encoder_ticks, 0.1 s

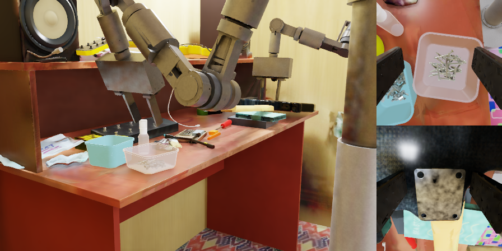R joints 152 -53 -131 -71 63 108 104, 515 -437 104, 1 12 -99, -99 -12 -2, 63. L joints -110 -80 91 -111 -43 123 65, 443 394 126, 1 -43 -90, -100 0 0, 69. Camera -222 1051 285, 62 -77 -19, -78 -63 0
3783,1444,562,1241,2770,3272,3226,63,799,1137,3082,784,1557,3452,2792,69

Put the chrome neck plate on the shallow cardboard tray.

3763,1431,600,1243,2735,3285,3207,64,799,1137,3082,784,1557,3452,2792,68
